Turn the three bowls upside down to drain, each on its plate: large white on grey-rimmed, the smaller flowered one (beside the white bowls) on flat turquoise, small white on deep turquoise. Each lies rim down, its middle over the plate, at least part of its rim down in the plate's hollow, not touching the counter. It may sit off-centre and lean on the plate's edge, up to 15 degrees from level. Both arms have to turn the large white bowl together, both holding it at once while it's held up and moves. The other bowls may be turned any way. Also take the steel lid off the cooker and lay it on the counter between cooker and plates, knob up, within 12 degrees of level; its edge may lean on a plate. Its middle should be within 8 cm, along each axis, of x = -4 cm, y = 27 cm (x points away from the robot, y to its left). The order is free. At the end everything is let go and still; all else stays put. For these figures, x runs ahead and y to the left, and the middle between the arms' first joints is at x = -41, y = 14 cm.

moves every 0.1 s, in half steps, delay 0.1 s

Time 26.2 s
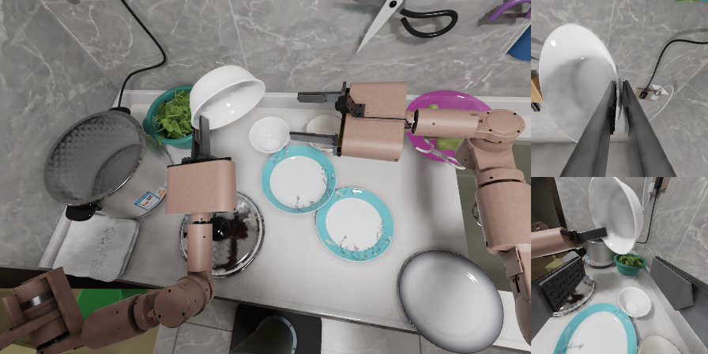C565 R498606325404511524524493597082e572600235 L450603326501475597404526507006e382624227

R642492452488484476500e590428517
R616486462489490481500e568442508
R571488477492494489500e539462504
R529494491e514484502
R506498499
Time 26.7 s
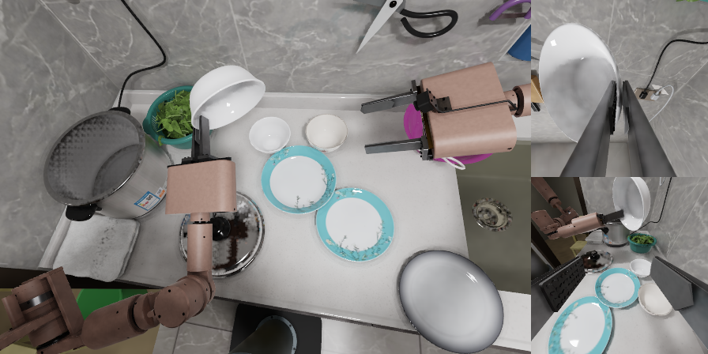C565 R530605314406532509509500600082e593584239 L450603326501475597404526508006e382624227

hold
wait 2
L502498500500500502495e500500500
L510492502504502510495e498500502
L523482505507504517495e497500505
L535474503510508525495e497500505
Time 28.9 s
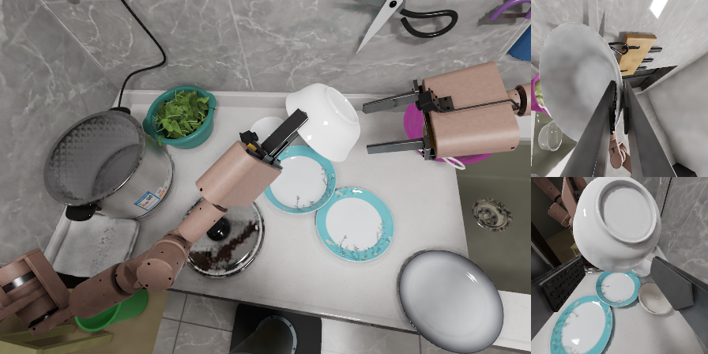C565 R530605313406532508509500600082e593584239 L503588310578466553479407471006e375622236

L527532478539506541495e492496511
L519532481538504539495e491498509
L514530484529504530495e493498507
L510526488524502523495e495498507
L507518491519502517495e495498507
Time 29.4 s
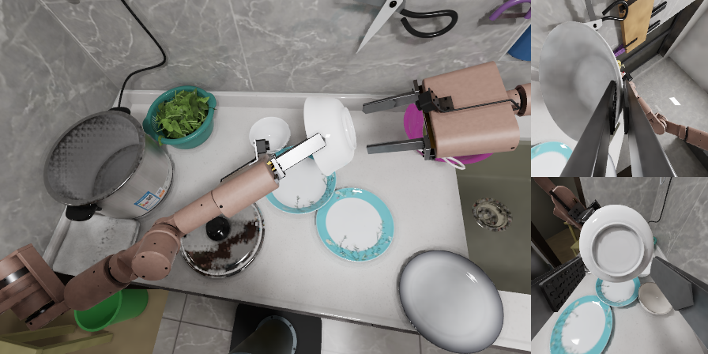C565 R530605313406532508509500600082e593584239 L508596304589479540506418443006e373621238

L503512495512502510495e495498505
Le498500502
hold
hold
hold
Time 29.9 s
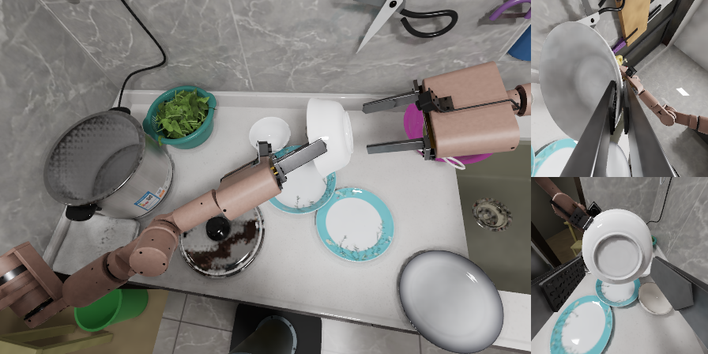C565 R530605313406532508509500600082e593584239 L509599304591483538512424436006e372621239

hold
R498502502e497496505
R493506509500496500500e487482518
R486510514498492500500e475464536
R478506512496490501500e468452543
R470502505496490501500e466450542
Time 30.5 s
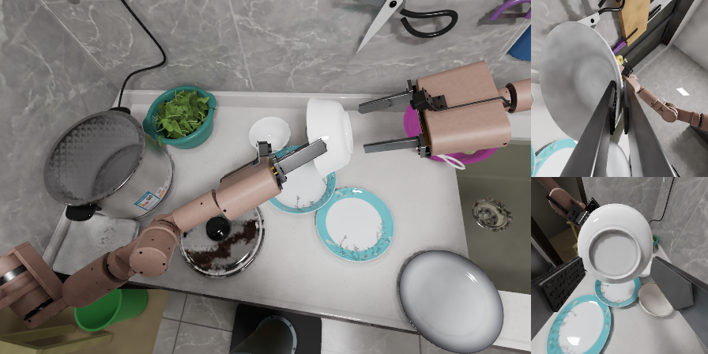C565 R529607315405532505505501600082e589579244 L509599304591483538512425436006e372621239

R471500498496490501500e471456535
R481500495496492501500e477468524
R491496497e491486509
R498498500
hold
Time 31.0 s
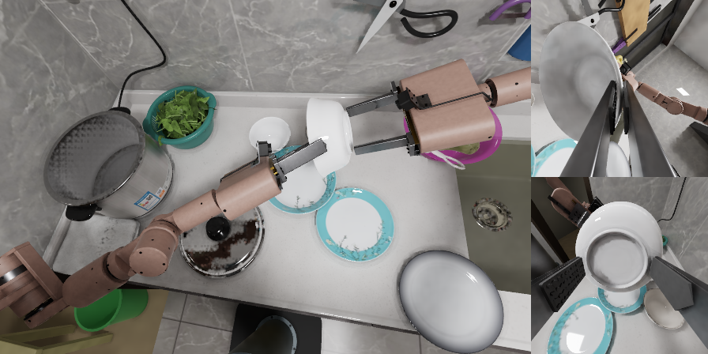C565 R524608315405532498499504600082e584570251 L509599304591483538512425435006e372621239

hold
hold
hold
R498498498
R497498496500502500500
R497502494e513540478
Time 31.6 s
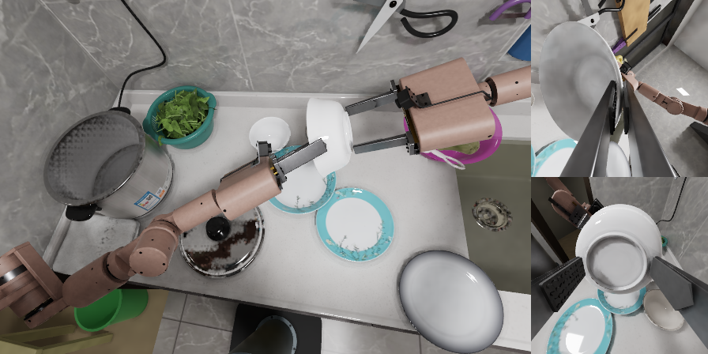C565 R524607315405532498499504600082e584570251 L509599304591483538512425435006e372621239

R499506492
R499502494502502500500
R499500496e509524482
R499502494
R497502496500504500500
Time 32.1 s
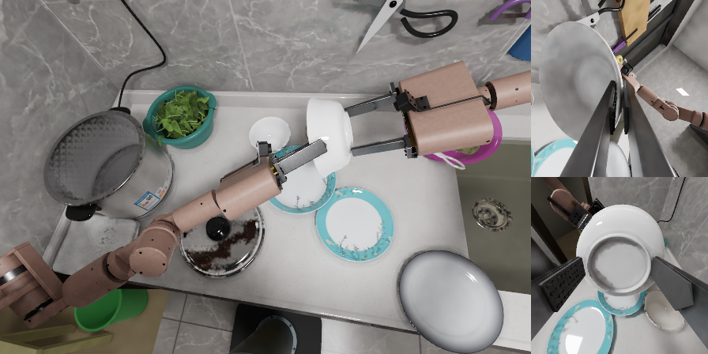C565 R523607314405532500501503600082e585578247 L509599304591483538512424436006e372621239

R496502499502506500500
R496504499504506499500
R498504498502506500500
R497506496502506500500
R496504499502506500500
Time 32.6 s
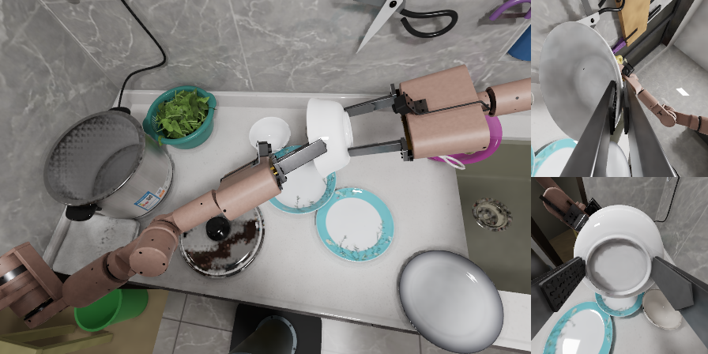C565 R522607314405532505506501600082e587584242 L509599304591483538512424436006e372621239

R496504499502506500500
R498504498500502500493
R502504498500500500493
R500500498500500500488
R500500498500500500493
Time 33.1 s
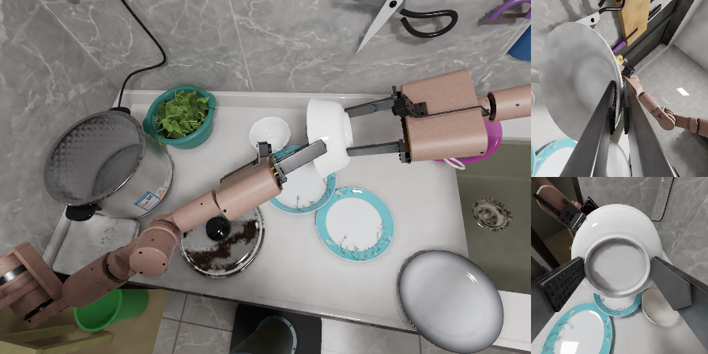C565 R522607314406532509510500600080e588588238 L509599304591483538512424436006e372621239

R500502498500500500493
R500502498500500500493
hold
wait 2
L500498500500500500540
L500500500500500500540
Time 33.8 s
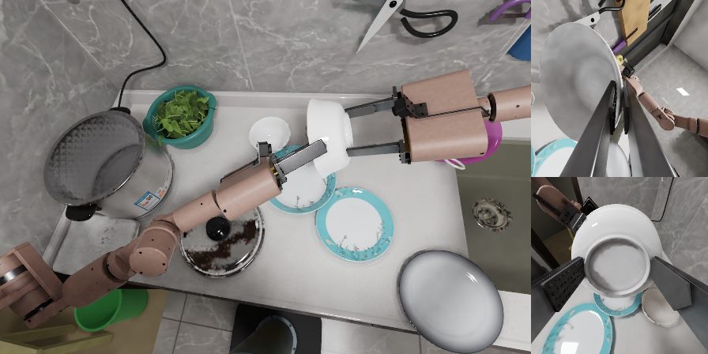C565 R522608314406532509510500600079e589589238 L509599304591483538512424436015e372621239

L500502500500500500526
L500504498500500500506
hold
L502504500
hold
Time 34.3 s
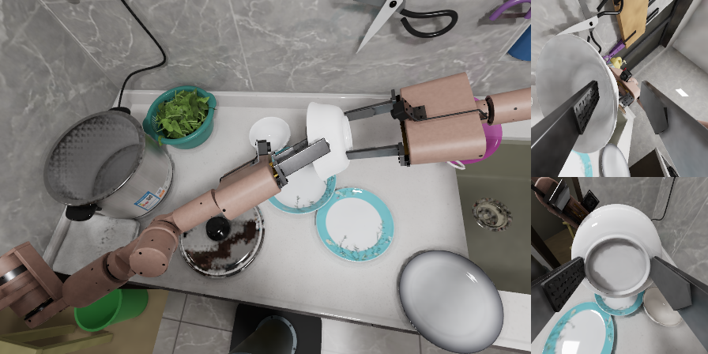C565 R522609313406532509510501600079e589589238 L509597304591481538512425435050e371621239

hold
L500504498
L500504498
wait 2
L480504489e481508485
L434506464e442522452
L400508445e414528426
L416510452e427520434
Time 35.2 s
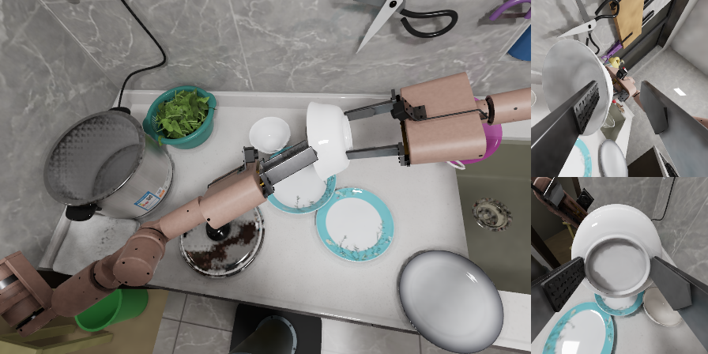C565 R522609313406532509510501600079e589589238 L504596300591481537511425435050e367623235

L460508480e465508469
L490506498
hold
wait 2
R498500500500500498490e500496502
R495500497499498492490e505490505
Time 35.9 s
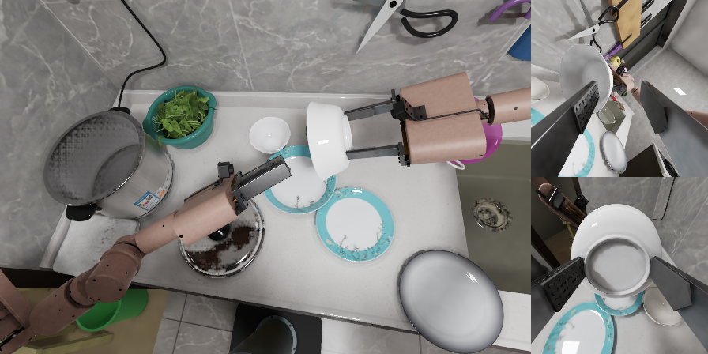C565 R522609313406533508509501600079e589588238 L492598294591482538512425435050e358625227

R495500493498496484490e513478508
R492502489496494476490e520468511
R494504485495494468490e524458512
R499508480494494462490e530452512
R506512475496496458490e534444511
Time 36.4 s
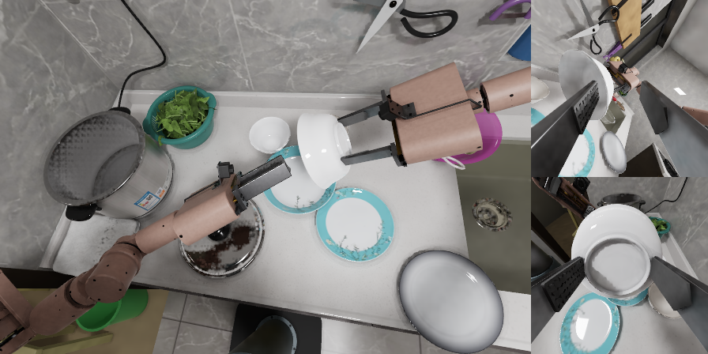C565 R520609310412548503506504600079e592583239 L492598294591482538512425435050e358625227

R514518470495498456490e537440506
R523524464497498454490e539436504
R534530460497502454490e540432500
R544532457497504456490e543432493
R553536451498506458490e541432492
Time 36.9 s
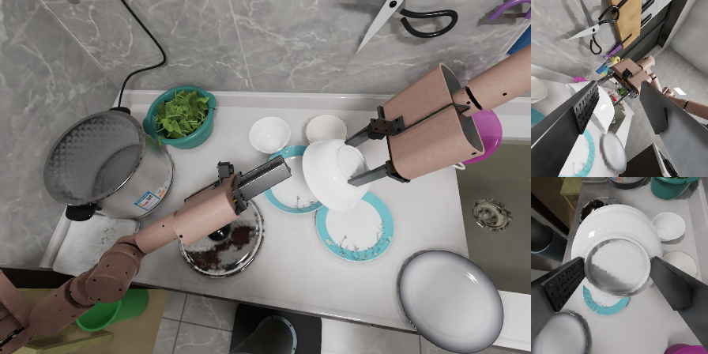C565 R525616300442581498509508599079e603566240 L492598294591482538512425435050e358625227

R559534450498508460490e539434488
R563532450496508464490e534438485
R563530450497508470490e532446483
R560526454498508474490e528454482
R550520460499506480490e522462484
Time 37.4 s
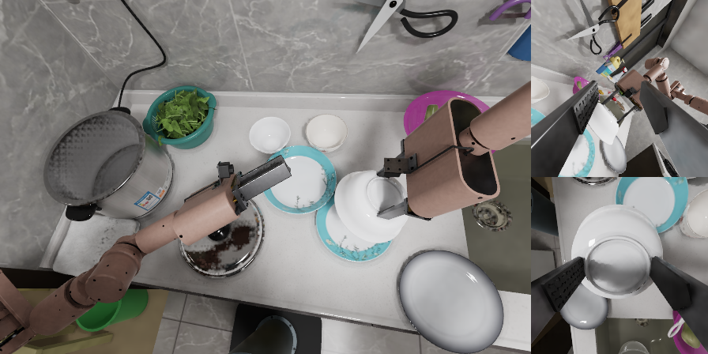C565 R540625286471596498520508598079e612551237 L492598294591482538512425435050e358625227

R538514470500504486490e516470487
R524508484499504492490e509482493
R510502496e502494498
hold
hold
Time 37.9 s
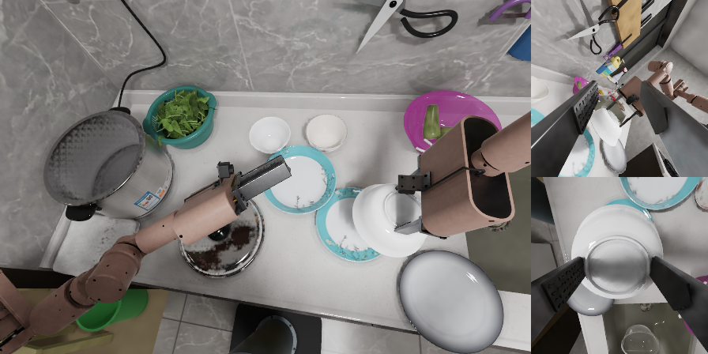C565 R547628280479598498523507597079e615545235 L492598294591482538512425435050e358625227

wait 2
R502502500e500498500
R503508495501504496490e500490500
R504516489501508494490e502482500
R507522483501512492490e502474500
R513528478502516490490e504466497
R520532471502518490490e505458495
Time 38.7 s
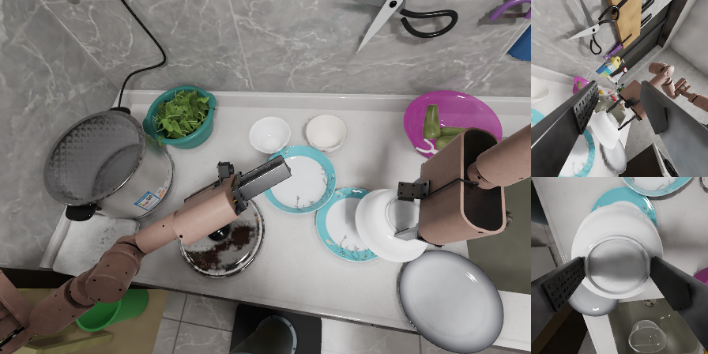C565 R548632277484599500533505594079e616541234 L492598294591482538512425435050e358625227

R526534462500520490490e507452493
R535536454500522490490e505448491
R542534447500526490490e506444487
R549532440499528492490e506442485
R555528435497528492490e503442483
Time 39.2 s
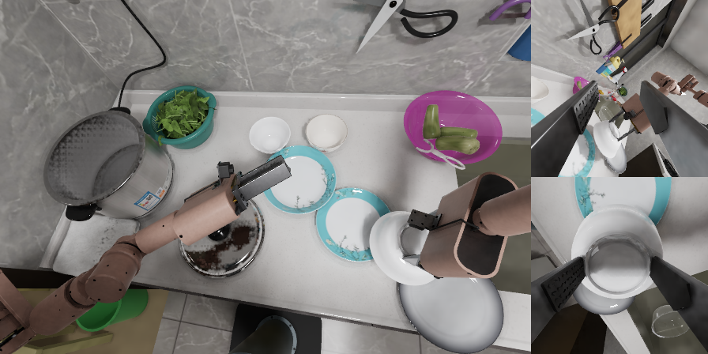C565 R557641265493600503555501584079e617528232 L492598294591482538512425435050e358625227

R558522432497528492490e502444484
R557516435497528494490e502446484
R555512437497528494490e500452484
R550508442497526494490e500458484
R541504451497520496490e500466486
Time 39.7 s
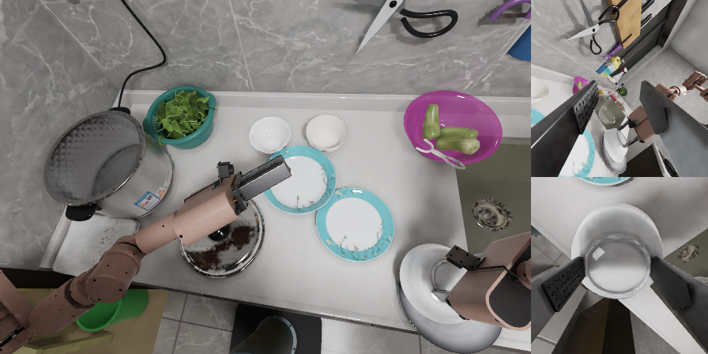C565 R571647247499600501577500564079e618515228 L492598294591482538512425435050e358625227

R531500465498516498490e498474488
R517500479498510498490e499484494
R507500493e500494498
hold
hold
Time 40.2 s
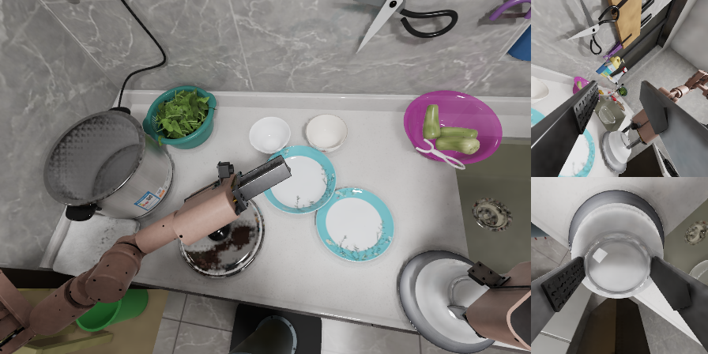C565 R576647241501600499583500556079e618510226 L492598294591482538512425435050e358625227

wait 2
R500512500
R500522500
R500524498
R500522498
R500520498502498500490
R500518500
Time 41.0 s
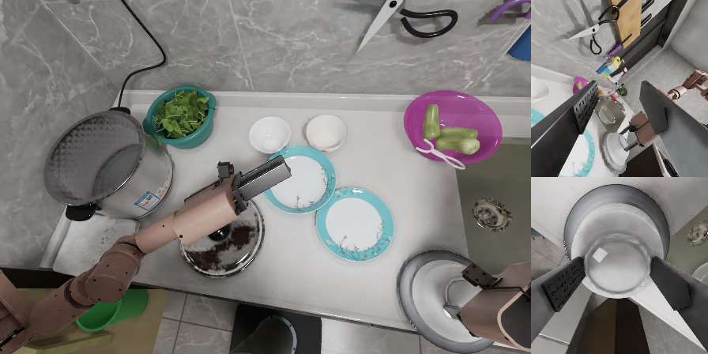C565 R576652241501600500583500556079e617513228 L492598294591482538512425435050e358625227

R500514500
R500508498500500500514
Re493496507
Re493494505
hold
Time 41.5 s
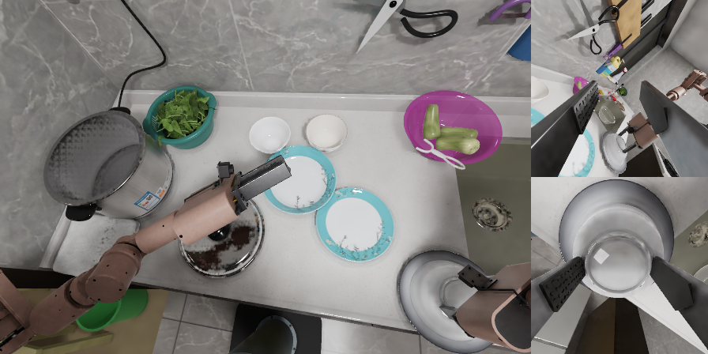C565 R576654241501600500582499557082e616515230 L492598294591482538512425435050e358625227

hold
hold
R500488500
R500476500
R502470502
R502470502
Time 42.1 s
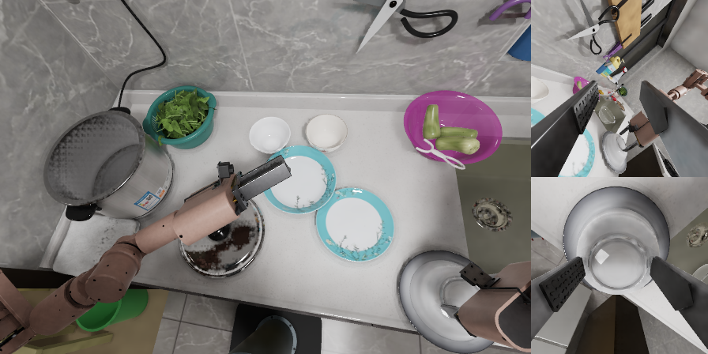C565 R576652241500600500582499557082e616513229 L492598294591482538512425435050e358625227

R500472502
R500484500
R500494500
Re494494503
hold
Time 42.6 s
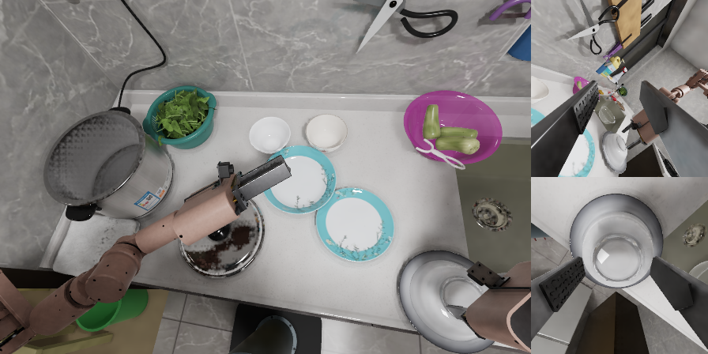C565 R576647241501600500582499557082e616509227 L492598294591482538512425435050e358625227

hold
hold
hold
R499502504e500502502
R495502517502494500500e499506504
R489502532504486501500e497510509
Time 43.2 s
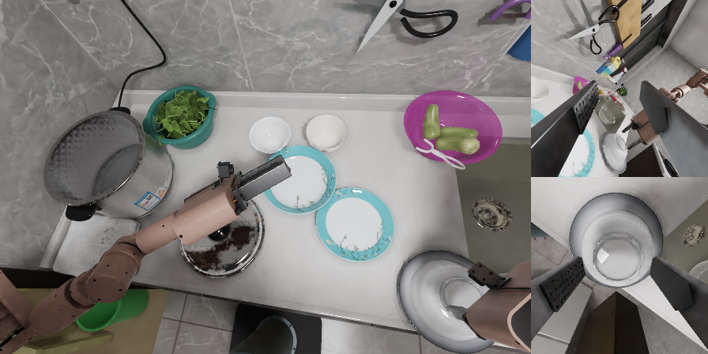C565 R576646241501600500582499557082e616508227 L492598294591482538512425435050e358625227

R481502549506480501500e494514515
R473502563510476498500e489520520
R463500577512470498500e488524524
R457498588514464500500e486528526
R450498597516464500500e484532529
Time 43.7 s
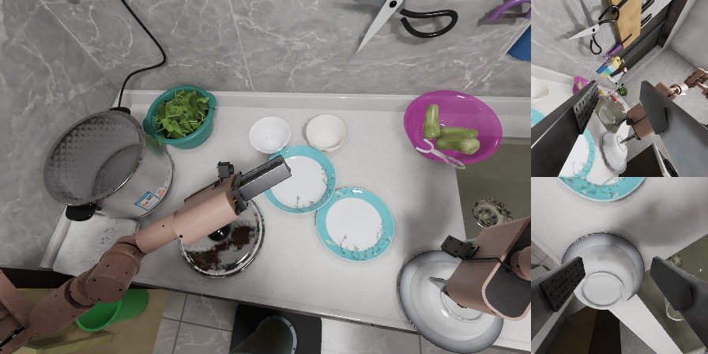C565 R569646258500600509565493575082e613513232 L492598294591482538512425435050e358625227

R443494604518462497500e481538531
R434490609518460497500e479542534
R429486614520460497500e477546532
R427480615520460497500e475550532
R424476613520462497500e472552531
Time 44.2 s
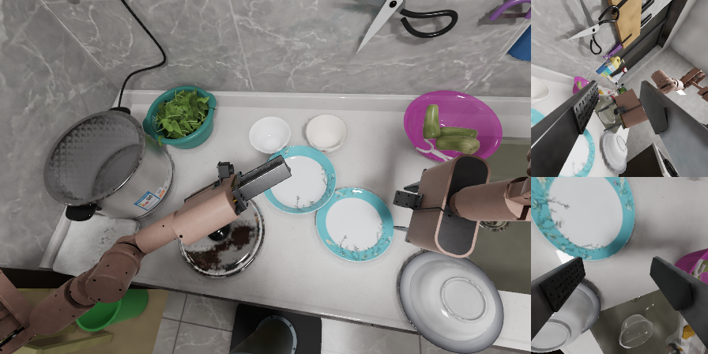C565 R552643288496596526532476592082e608524240 L492598294591482538512425435050e358625227

R426474611519466495500e468554531
R431472606517466493500e466558530
R435472601517470493500e465560526
R442474594515474494500e463560524
R450478585511474494500e463560520
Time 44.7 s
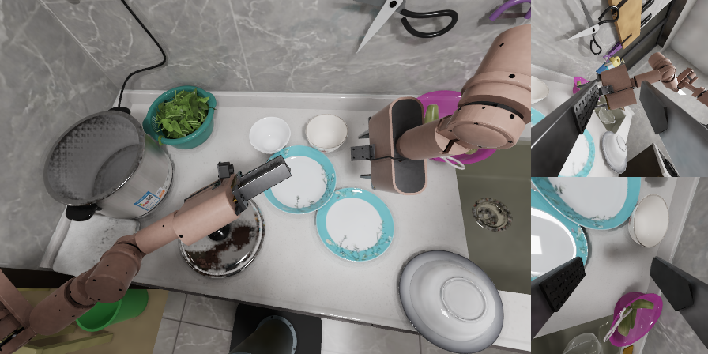C565 R536636315491591540501460592082e600537247 L492598294591482538512425435050e358625227

R461482575509478495500e462560518
R471490563505482493500e462560514
R480498554501484494500e459558512
R486506543499486494500e461556508
R495516531495488495500e462554506
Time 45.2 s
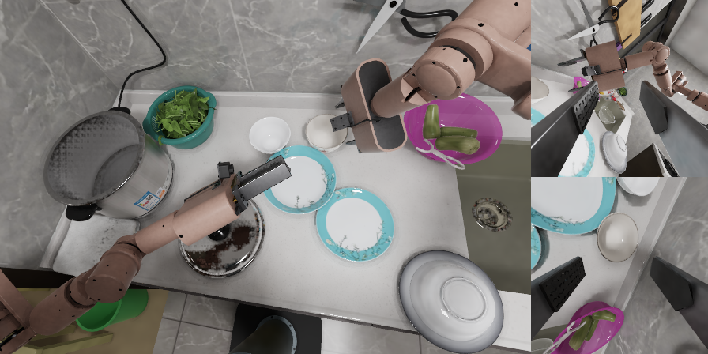C565 R528631336489589545475454585082e589553252 L492598294591482538512425435050e358625227

R499526520493488497500e464550504
R501532508491490497500e466548501
R504538499488490498500e465544499
R503542491486490500500e467540499
R502542486486492500500e471536496
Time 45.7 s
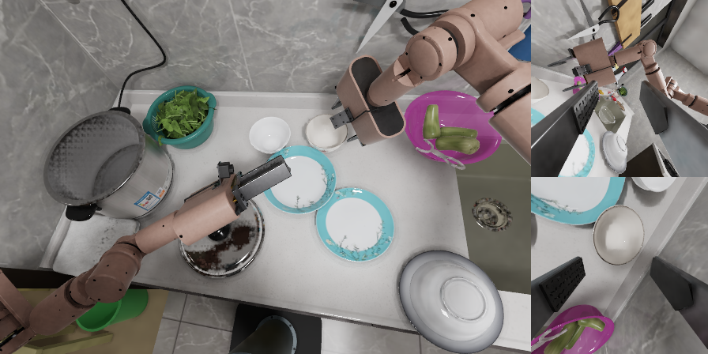C565 R528637340488592538464460584082e581565253 L492598294591482538512425435050e358625227

R501542482488492500500e473532496
R499538480488492502500e479528495
R501534480488492502500e481524497
R499528482490494504500e485518496
R498522484492496503500e491514497
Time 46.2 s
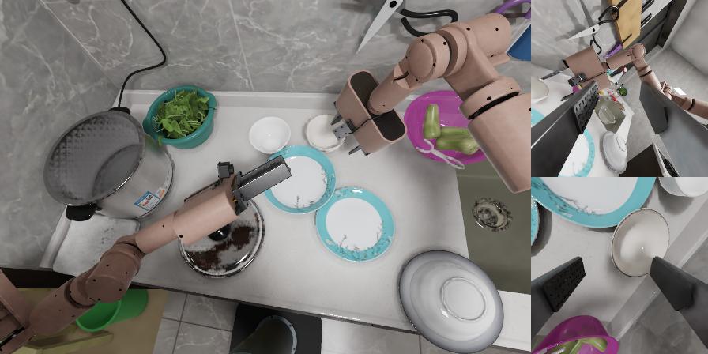C565 R529648335485595526456470584082e574573252 L492598294591482538512425435050e358625227

R498514490e494508499
R499504496e498502498
hold
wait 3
R494512501500500500491
R488522504500500500491
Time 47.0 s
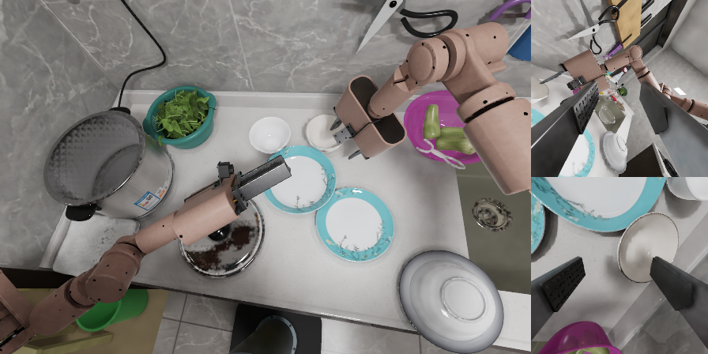C565 R529650334483596523455472585079e572574252 L492598294591482538512425435050e358625227

R486526504500500500482
R490518502500500500482
R492518503500500500482
R493524505500500500482
R493526505500500500489
